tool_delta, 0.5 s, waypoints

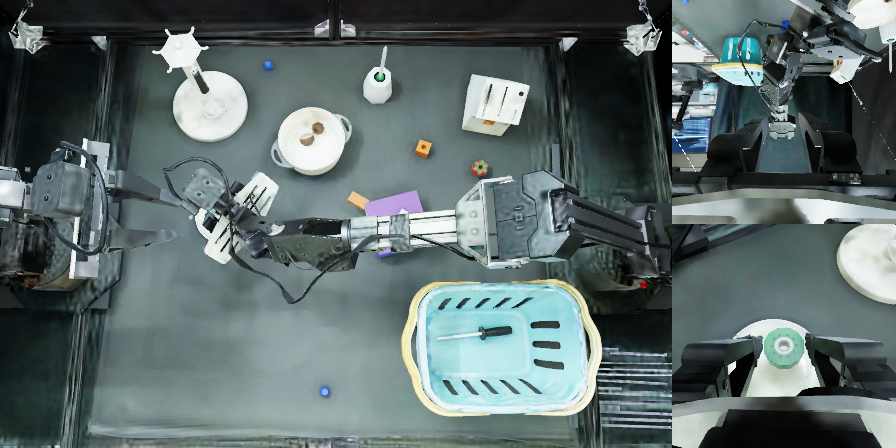R -199 802 204, -59 67 44, 57 -4 82, 34. L -199 560 126, 89 45 -1, 0 0 100, 31. Camera 850, 0 98 21, 100 0 0

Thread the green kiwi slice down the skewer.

R535615470498479490466 L500500500500500500500
